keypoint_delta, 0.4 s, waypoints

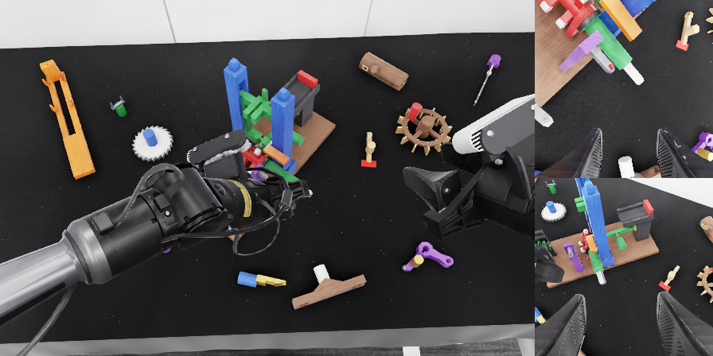R 166 409 228, -43 62 66, 84 2 53, 47. L -2 561 255, 38 84 38, 89 -45 10, 37. Camera 704, -2 88 47, 100 2 0

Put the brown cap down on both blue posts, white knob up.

R500500500496500497504500502 L571553471473539444461520418
